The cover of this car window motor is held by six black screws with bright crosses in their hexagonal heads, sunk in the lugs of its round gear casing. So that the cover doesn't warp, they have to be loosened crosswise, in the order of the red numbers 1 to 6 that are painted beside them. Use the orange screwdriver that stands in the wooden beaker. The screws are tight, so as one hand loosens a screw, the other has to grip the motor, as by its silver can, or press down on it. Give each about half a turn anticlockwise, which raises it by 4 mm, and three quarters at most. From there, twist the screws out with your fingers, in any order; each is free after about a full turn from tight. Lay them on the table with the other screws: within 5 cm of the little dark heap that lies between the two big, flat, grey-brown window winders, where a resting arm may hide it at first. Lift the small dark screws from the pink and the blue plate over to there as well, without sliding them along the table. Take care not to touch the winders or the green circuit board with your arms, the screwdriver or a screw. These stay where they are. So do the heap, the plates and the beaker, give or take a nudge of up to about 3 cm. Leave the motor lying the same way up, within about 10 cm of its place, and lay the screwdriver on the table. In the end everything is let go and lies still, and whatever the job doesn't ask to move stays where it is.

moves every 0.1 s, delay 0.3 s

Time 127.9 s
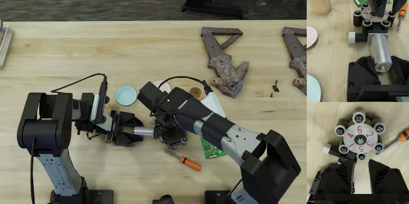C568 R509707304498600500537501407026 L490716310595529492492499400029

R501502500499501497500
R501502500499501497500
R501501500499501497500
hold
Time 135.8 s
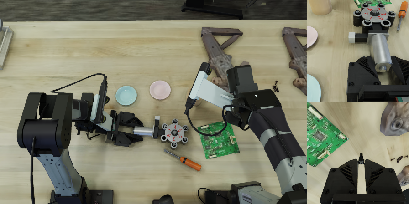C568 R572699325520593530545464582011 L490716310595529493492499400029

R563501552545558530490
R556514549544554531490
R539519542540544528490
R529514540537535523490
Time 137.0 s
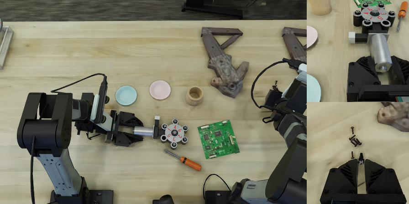C568 R613712343532574559589497455011 L490716310595529493492499400029

R501495509504500501490
R501495509504500500490
R502495507503500500490
R502495505
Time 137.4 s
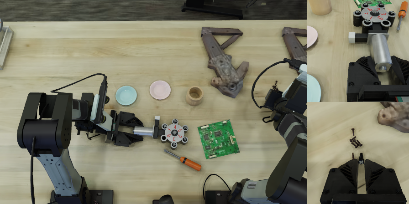C568 R613712344532573560589498455011 L490716310595529493492499400029

R501495504
R502495503
R502496503
R502496502
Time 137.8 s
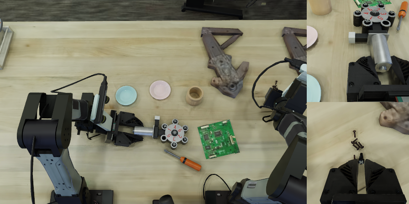C568 R613712345531573562589500455011 L490716310595529493492499400029

R502496502
R502496502
R502496502
R502497501
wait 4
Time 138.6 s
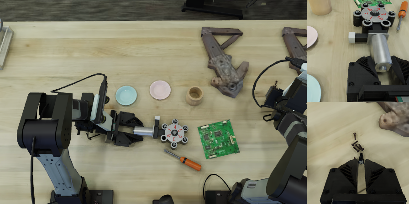C568 R613711346531572562589500455011 L490716310595529493492499400029

R500502500500500499506
R500504500
R499505500500500500509
R498507499
R498508498499499500514
R498509497498500501508
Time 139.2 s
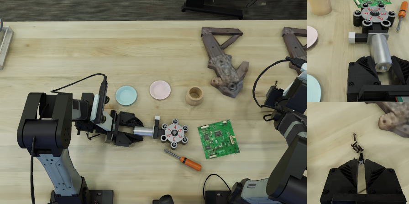C568 R613711346532571563589500455011 L490716310595529493492499400029

R498509496
R497510496
R497509496
R497508496
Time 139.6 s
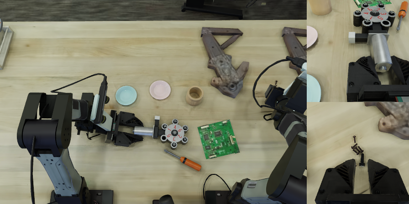C568 R614710347532570564589500455021 L490716310595529493492499400029

R497506497
R497505497
R498504497
R498491497
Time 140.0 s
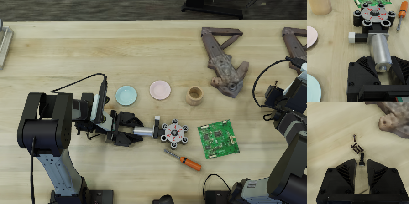C568 R614712347532571563589500455020 L490716310595529493492499400029

R499477498
R491460496498501503500
R485441498498502504500
R465444492493507510500
R444462482486510516500
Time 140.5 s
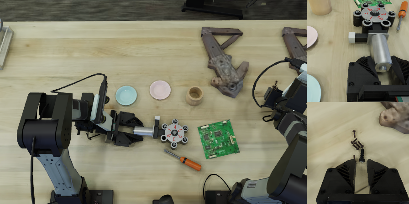C568 R613712345530574560589500455020 L490716310595529493492499400029

R425489467476515523500
R418505454470520526500
R418509449466524525507
R420510447464527523507
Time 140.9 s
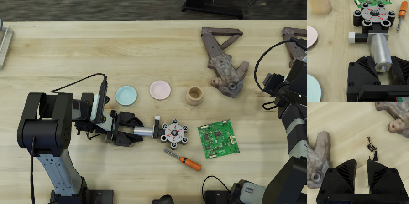C568 R601694348525577558588507453020 L490716310595529493492499400029

R422509446465528520505
R423505445466529517500
R421501446472529514500
R420498449477529510500
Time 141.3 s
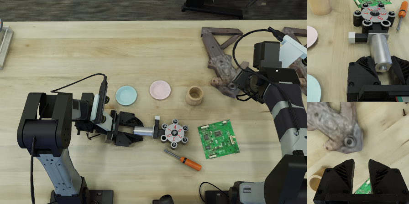C568 R573696341510594532577513438026 L490716310595529493492499400029

R419496451483529506500
R421494455488530503500
R426499460492530501500
R432504464494530500500
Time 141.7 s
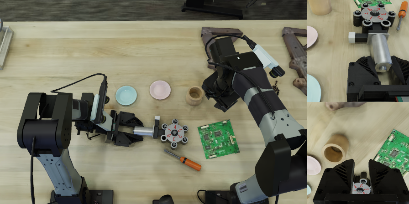C568 R545698330500600509561507421026 L490716310595529493492499400029

R447516471495527499500
R459525479496523498500
R478524488498517498500
R492522491498512498500
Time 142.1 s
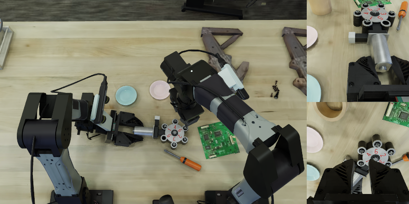C568 R519699319498600502543503410026 L490716310595529493492499400029

R502514493498508497500
R504509494498505497500
R505507493497502497500
R507507491497501496500
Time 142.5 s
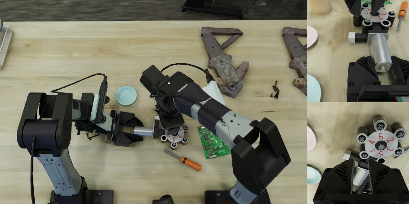C568 R509707316497600502529503404026 L490716310595529493492499400029

R508507490496500496500
R508507489496500496500
R508505489496499496500
R508504489496499496500
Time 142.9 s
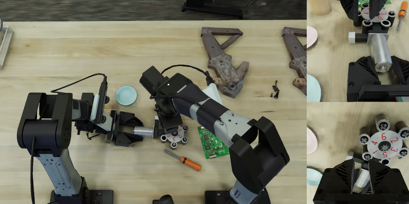C568 R508708317496600503526504403026 L490716310595529493492499400029

R508503489496499495500
R509503489496499495500
R509502488495499495500
R509502488496499495500
